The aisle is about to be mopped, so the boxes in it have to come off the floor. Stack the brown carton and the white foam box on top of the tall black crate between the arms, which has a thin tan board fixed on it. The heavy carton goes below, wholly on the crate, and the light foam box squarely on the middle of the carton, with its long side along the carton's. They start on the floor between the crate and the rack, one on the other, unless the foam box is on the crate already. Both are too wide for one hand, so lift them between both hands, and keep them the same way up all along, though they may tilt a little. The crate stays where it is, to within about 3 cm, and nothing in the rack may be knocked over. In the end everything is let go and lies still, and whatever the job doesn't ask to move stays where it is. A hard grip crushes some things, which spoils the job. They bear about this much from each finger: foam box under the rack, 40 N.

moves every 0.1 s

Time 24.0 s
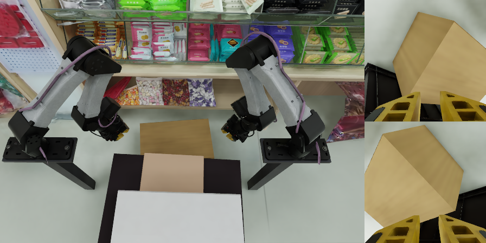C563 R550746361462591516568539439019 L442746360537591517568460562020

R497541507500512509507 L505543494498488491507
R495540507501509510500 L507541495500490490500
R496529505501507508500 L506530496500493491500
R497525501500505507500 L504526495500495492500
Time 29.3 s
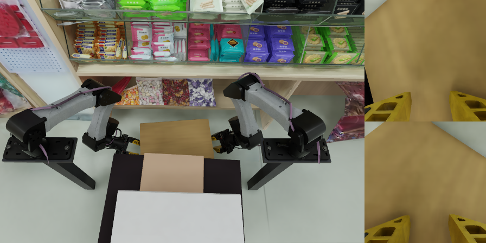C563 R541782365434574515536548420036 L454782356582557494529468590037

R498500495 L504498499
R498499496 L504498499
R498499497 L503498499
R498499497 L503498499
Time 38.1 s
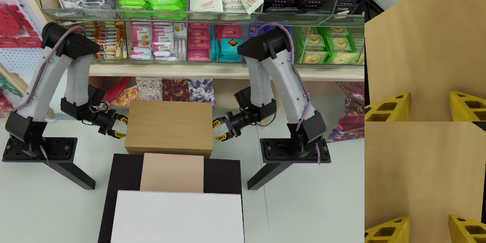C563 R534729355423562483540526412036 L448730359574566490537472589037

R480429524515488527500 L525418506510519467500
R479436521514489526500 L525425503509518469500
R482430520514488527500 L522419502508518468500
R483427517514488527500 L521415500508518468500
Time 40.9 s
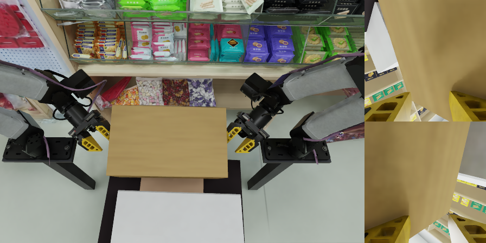C563 R537672316432534435573533441035 L447673318568539438573466559036

R480503510506500515500 L518494502500502481500
R480508515507501513500 L518498507502502482500
R482508516509501511500 L519495511504501483500
R483514518513501507500 L517502513508501488500
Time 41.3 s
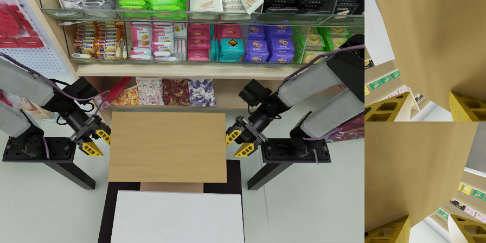C563 R536672314430521432571534438035 L447674315570528434571466561036

R483520520516502504500 L516507514511500491500
R483523520517502502500 L515511515512500493500
R483526521519503500500 L515514515513499494500
R483526522521503498500 L515515517515499497500
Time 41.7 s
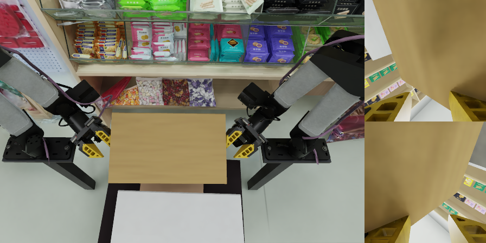C563 R536672313430511430569536437035 L447674314571518431570464562036

R484529522522504495500 L515517518516498499500
R484532523522504494500 L515520518517498501500
R484535523522504493500 L515523518517498502500
R484538523522504491500 L515526518518497503500
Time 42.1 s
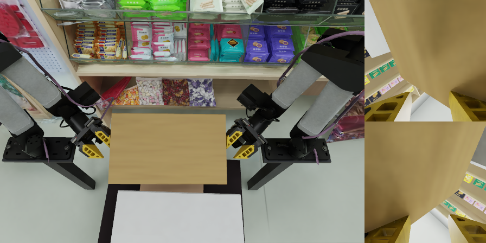C563 R536672313430507429568538437035 L447674314571514430569463562036

R484538523523505490500 L515526519519497505500
R483538523524505488500 L515526520519497506500
R483537524525505487500 L515526520519496508500
R483537524524506486500 L515526520519496508500
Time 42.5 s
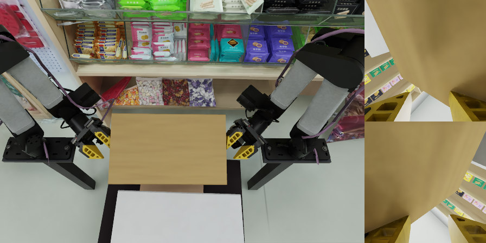C563 R536672312430505428567540437035 L447674313571511430568461562036

R483537524524506486500 L515526520519496509500
R483537524524506486500 L515526520519496509500
R483537524524506486500 L515526520519496509500
R483537524524506486500 L515525520519496509500
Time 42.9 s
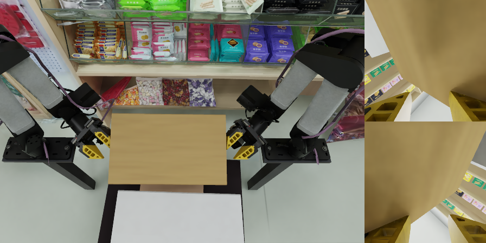C563 R536672312430505428567540438035 L447674313571511430568460562036

R483537525524506486500 L515525520519496509500
R483537525524506486500 L515525520519496509500
R483530525524506487500 L515520521519496508500
R483524526524505488500 L516515521520497507500
R483517527524505488500 L516509522519498507500
R483509527523504490500 L516503523518498506500
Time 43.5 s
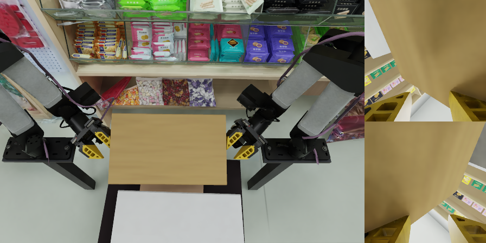C563 R536672312431511429569538438035 L447674313570515430569463562036

R483502528521503493500 L516498525517499503500
R484496530520502497500 L517493526517499500500
R483499535520502501500 L517497532518499497500
R482503541520503505500 L518501538518498494500
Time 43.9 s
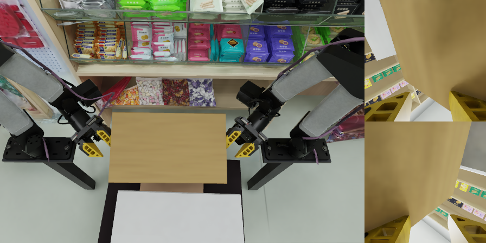C563 R537673314433523429574530440035 L447674315567524430573469560036

R481507543520503508500 L518504540518498492500
R480509544521502510500 L518506541518499490500
R480510542522501511500 L518507538519500489500
R480511542523500512500 L517507535518500489500
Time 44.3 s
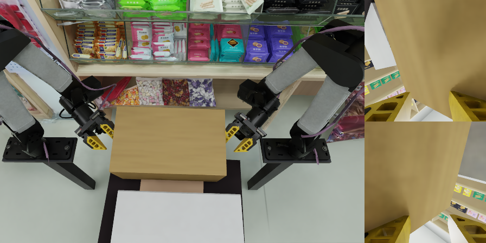C563 R537676319432527432574527438035 L448678322569529433573469561036

R480511539522499512500 L515507529517501489500
R481510535521498512500 L515507525515502490500
R482506521517496511500 L514502514512504491500
R483500511513495511500 L514496504508506491500
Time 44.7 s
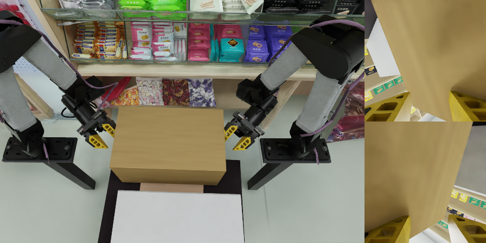C563 R538680321435532431576528442035 L447682324567534433575468558036

R483495503509495511500 L513492495505507491500
R483493500507495511500 L513490491502506491500
R482493504507497511500 L513489495502504491500
R500500500500500500500 L500500500500500500500
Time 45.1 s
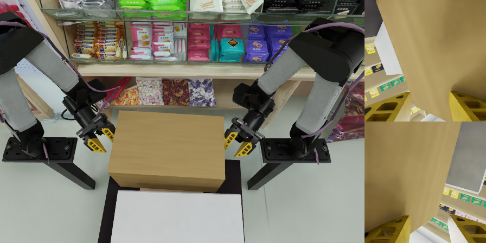C563 R538680316442532425581526447035 L447683320562534429578470554036

R500500500500500500500 L500500500500500500500
R499500503 L499500504
R498500504 L500500503
R498500504 L500500504
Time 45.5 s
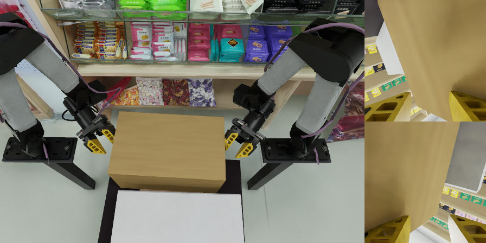C563 R539680315442532425581525447035 L447683320562534429579469554036

R498500504 L500499503
R498500504 L500499503
R505496505502498502482 L493495504500502500482
R512492506503495502482 L486491505501504500482
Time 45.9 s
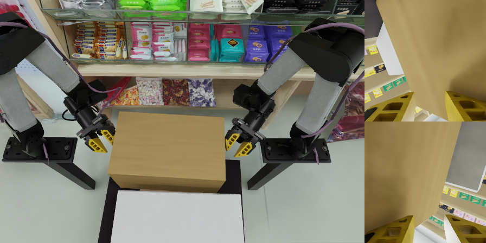C563 R538679316442530425581529449023 L447682321562534429579467552024

R515491504507493501485 L482487501504507500485
R519492498510491499494 L479485493506509501494
R521493491515489497494 L479483486510512501494
R520492491520488498500 L481480487515513500500
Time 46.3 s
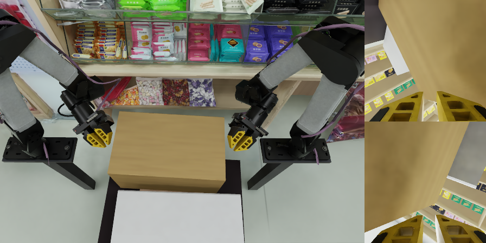C563 R539674317443533425580541457011 L444679321558539428580458542011

R520493490523487497500 L482480487517514499500
R521496490523488496500 L481481486517514500500
R522500491523489495500 L481484485517514501500
R522502492523490494500 L481485485517513502500
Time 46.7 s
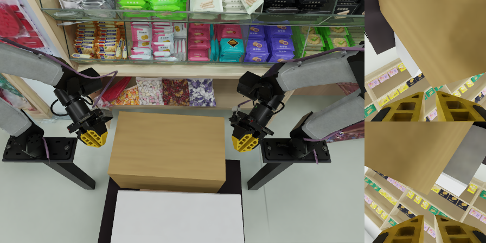C563 R541668313448545428579558479010 L442672318551550430581445520011

R521504492523491494500 L483487485518513501500
R519505493524491494500 L484488486518513501500
R518506493525492494500 L485490486519513501500
R517508494525493494500 L486492487519512501500
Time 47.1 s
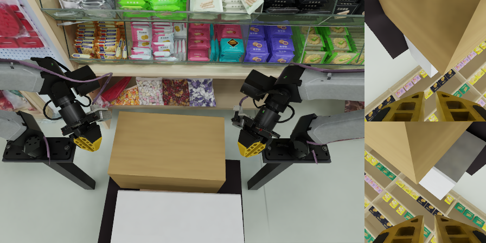C563 R545665308454557432575566504010 L440668313544561434578438494011

R515510495525494496495 L489493487519511500495
R512511496526495497495 L491495487520510499495
R509514495526496498495 L494498486520510498495
R505515496527497500500 L498500486521509496500
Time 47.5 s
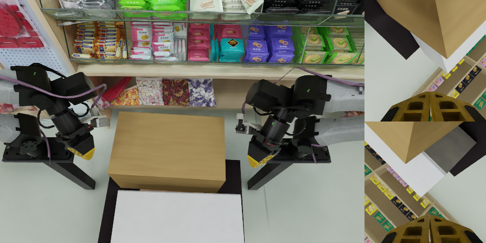C563 R549664299462567436568567530000 L438666305536571439570436468000

R501517496528498502500 L502504485521508496500
R496517497528499504500 L505507485521507495500
R491517497528501506500 L508510485521506494500
R485515498527502510500 L510512486522505492500
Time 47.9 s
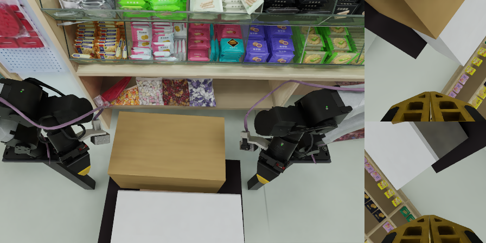C563 R555667290473578444557560556000 L437666295530579446557440444000

R481513497527503513500 L512512486522505491500
R477511495526503515500 L515511487522505489500
R475509494525503516500 L517510488522505488500
R472504492524503519500 L520508487522505487500
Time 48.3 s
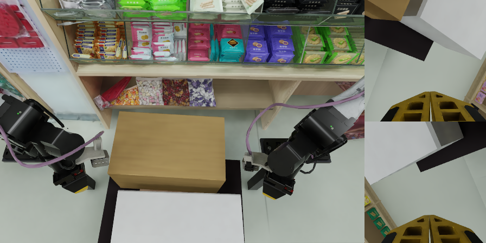C563 R558673282478588457542548577000 L437671285527586457542449425000

R469498488522501522500 L522503486521506485500
R467493483520500524500 L526498484520506483500
R466492481518499524500 L528494482519507481500
R467491480518498524500 L527495481520508482500
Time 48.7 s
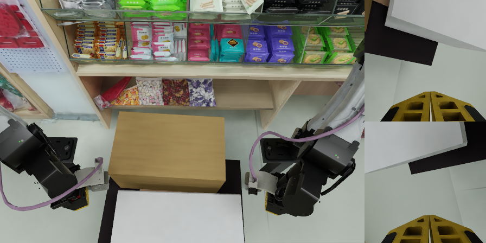C563 R559676274475593472524533591000 L439674276529591469524462411000

R468491481516498523500 L525495483519508483500
R469489483514498522500 L524495486517507484500
R470490488512500521500 L522494490515506485500
R472490491511500520500 L520494494513505487500
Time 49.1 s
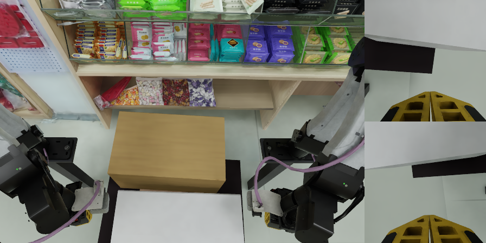C563 R558677267470593481511523597000 L442676269534591478510473404000

R473490494510501518500 L518494496512504488500
R473489495509501517500 L517493498510503489500
R474489497508502516500 L516493499510503490500
R475490499507503516500 L515493501508502491500
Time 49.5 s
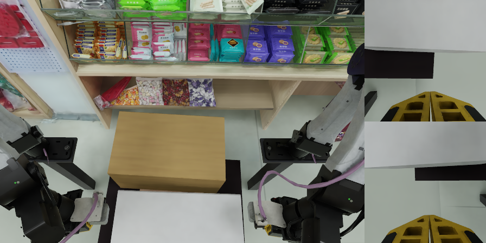C563 R557678263467593484505518598000 L443676266537591482504479402000

R476491500507502515500 L514493501508502492500
R477491500507502515500 L513494501508502492500
R476490500507503515500 L513494501508502492500
R476489502505504514500 L512494503507500493500
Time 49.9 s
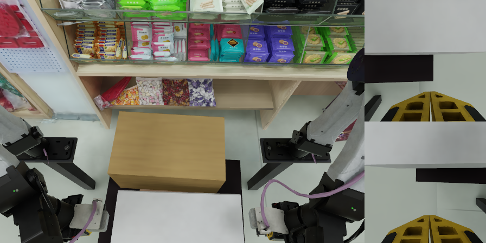C563 R557678261464593487500514599000 L444677264539591484499484401000

R476489505504505513500 L512493506505499494500
R477489508504505513500 L512492507504498494500
R477489508504506512500 L511493508504498494500
R477489507503506512500 L511493508504498494500
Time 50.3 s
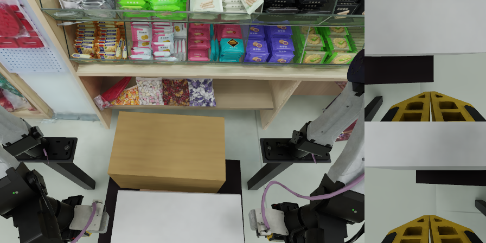C563 R556678261463592488499513599000 L444676264540590485498485401000

R479490507503506511500 L511493507504498495500
R482493507503505510500 L510493506503499496500
R486495507503504508500 L506495504502499497500
R490496505502503506500 L503498505
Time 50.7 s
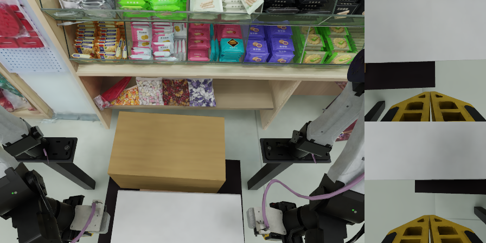C563 R553676262456589490501511599000 L446675264544589487497487401000

R493497503501502504500 L501500505
R496499501 L500500503
hold
hold
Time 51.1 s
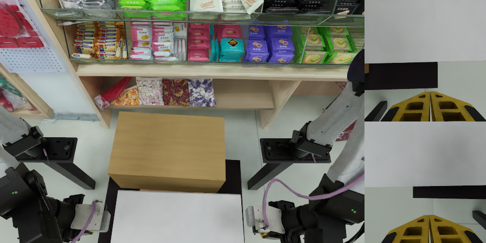C563 R551675262454588492502510599000 L446675265544589489498488401000

hold
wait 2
R501507497 L500507497
R500513494499499499500 L501515494
R500526493498499498500 L502530492
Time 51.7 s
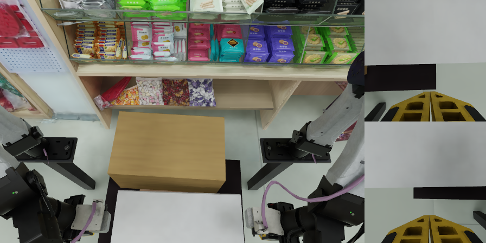C563 R551677261453588492502510599000 L447675264545588487498487401000

R500537493498498498500 L502544492
R501535496498499497500 L500542495
R501537495497498498500 L501541494
R500538493496498499500 L503540492497501499500
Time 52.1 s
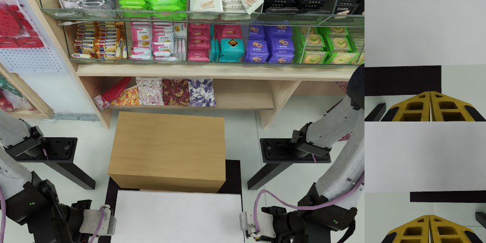C563 R550688261454589493503510599000 L447688263543590490498489401000

R501536495496498499500 L503538494
R494529496497498499500 L509532496
R485518495496498499500 L518522494
R478507493495499502500 L526509491496500497500
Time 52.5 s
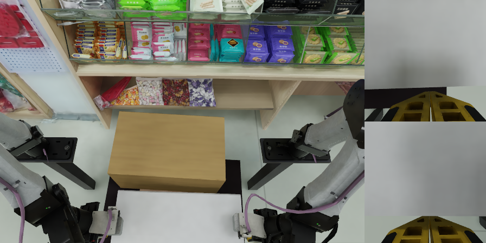C563 R548696261454589493504510599000 L450696264544589490499490401000

R480500493496499503500 L526501489495500495500
R487497492496498503500 L520495486495501495500
R487494491496499505500 L520492485494500493500
R484491490495500507500 L524489484494498491500
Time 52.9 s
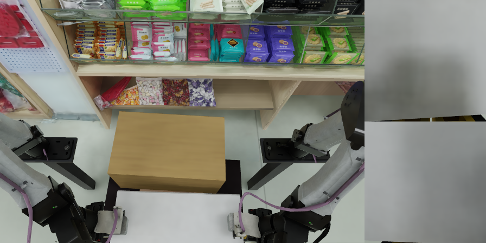C563 R544697261454589492503511599000 L453697264544589490499489401000

R481490490494501508500 L527487483493498490500
R479489490494502509500 L530485483492497488500
R478488489494503510500 L531484482492497488500
R476486489494504511500 L534482482492496487500
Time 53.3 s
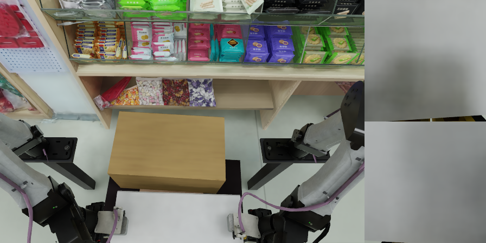C563 R544698261454589492503511599000 L453697264544589490499489401000

R474485489493504511500 L536480482491495486500
R472484489493505512500 L538478481491495485500
R471483488493505513500 L540477481490495484500
R471483488493505513500 L540477481491495484500
R471483488493505513500 L539477481491495484500
R471483488493505513500 L539477481490495484500
R471483489493505513500 L539477481490495484500
R471483488493505513500 L539477481491495484500
R471483488493505513500 L539477481491494484500
R471483488493505513500 L539477481491494484500
R471483488493505513500 L540477481490494484500
R471474487493505513500 L539469479491494484500
R472465485493505513500 L539460477491494484500
R472446484493505513500 L538441477491494484500
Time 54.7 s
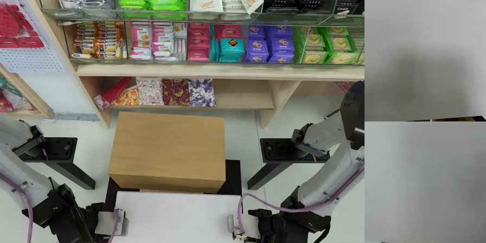C563 R545697261455589492502510599000 L453697264543590491498490400000

R471447485493505514500 L538443478490494483500
R471434486492505514500 L537428478489495482500
R472447490494506514500 L537440479490494482500
R473435494495506514500 L537428482490494483500
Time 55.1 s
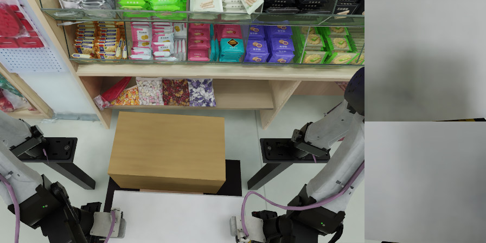C563 R544686258457590490502512599000 L453686262542590490497490400000

R472447496495506515500 L537439483490493482500
R473433498495506515500 L537425485490493482500
R473446498495506515500 L537438485491493482500
R473433499496506514500 L536425486491493482500
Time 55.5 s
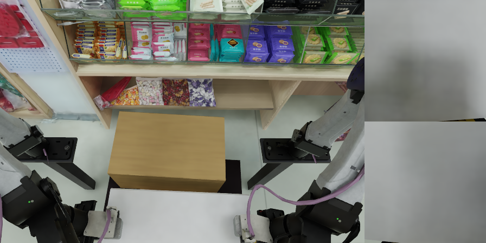C563 R544675257457589489501513599000 L453676262541590489497490401000

R472446500496507515500 L536438487491493482500
R472433500496507515500 L535425489492493482500
R473446501496507515500 L536438489492493482500
R473433503496507515500 L535426490492493482500
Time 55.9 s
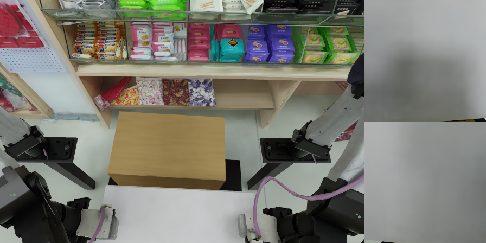C563 R544662256457590489501512599000 L453663261541591489497490401000

R473423504496507515500 L535417491492492482500
R473433504496507515500 L535427491492492482500
R472433513496507515500 L534427501492493482500
R470436525498508516500 L532430513493492482500
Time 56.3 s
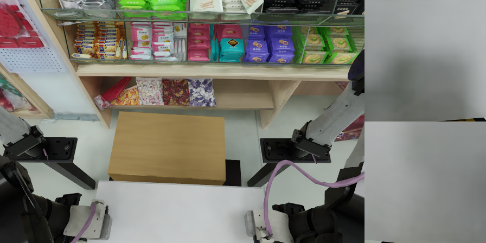C563 R544647257457590488501514599000 L453648261541590488497488401000

R468448538499508515500 L531443527494493482500
R467461546498507516500 L531455535493494482500
R467476550498507516500 L531469540494494481500
R469484536499506516500 L533479525495495482500
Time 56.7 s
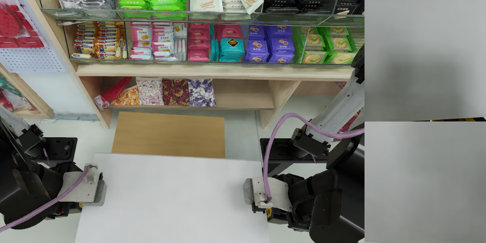C563 R543640270457589489504514599000 L451639275542590488499487401000

R468486531499505516500 L534483521496497482500
R467486530497503516500 L534483521495498482500
R465485537496504517500 L534483530494498481500
R466481525495503518500 L535478518493498480500
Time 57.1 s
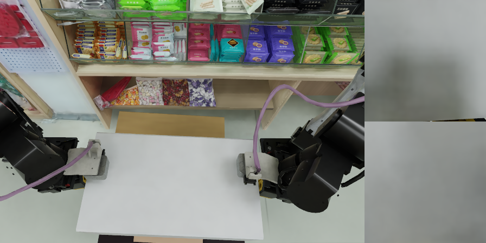C563 R541642283457590492507512599000 L450641288541590490500489401000

R465479521495502519500 L536477517494500479500
R464481522496501518500 L537478518495502480500
R462483530496502519500 L537480527495501480500
R463479519495501520500 L538477516495502479500
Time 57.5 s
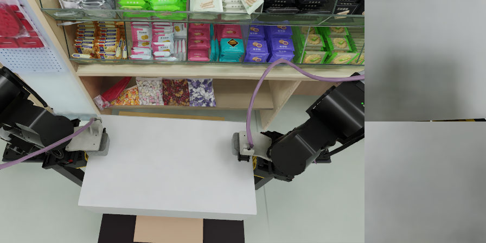C563 R540642294458590493509512599000 L448642299541591490501489401000

R462478518496499521500 L539476515495503478500
R460478520496498521500 L539477518496505478500
R459479526497499521500 L538479526497505479500
R459476518497498522500 L539476517497505478500
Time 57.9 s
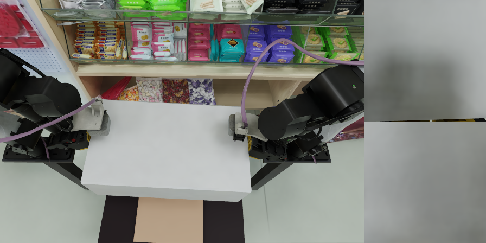C563 R539643305458591494510511599000 L447643310542590490502488401000

R459475512497496522500 L539476512498507478500
R459476510497495522500 L540477509498508478500
R459477511497496522500 L540478511498507479500
R459476509497496523500 L540477510498507479500
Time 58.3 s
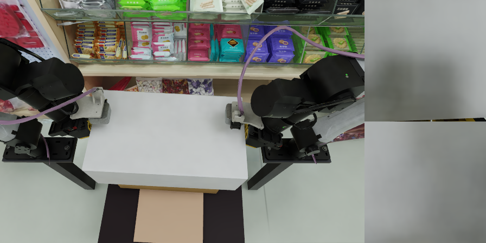C563 R539644312459591494510510599000 L447643317542590490501489401000

R459475505497496523500 L540477507498507479500
R459474501497496523500 L540477502498507479500
R458474500497496523500 L540477500498507479500
R458474500497497523500 L540478500498507479500
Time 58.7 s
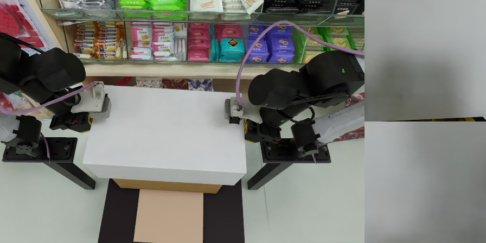C563 R538644315459591494508511599000 L447643320542590490499489401000

R458474502498497523500 L539478502498506479500
R458474502498497523500 L539479502498506480500
R458475503498497523500 L539479502498506480500
R458475500498497523500 L539478500498506480500
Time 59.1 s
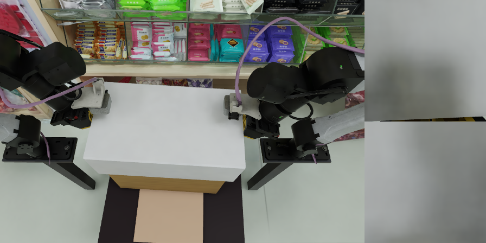C563 R538644317459591494508511599000 L446644323543590490499490401000

R459474497498497523500 L539478497498506480500
R459475495498497523500 L539478495498506480500
R459475495498497523500 L539478494497506480500
R459475495498497523500 L539478494497505481500
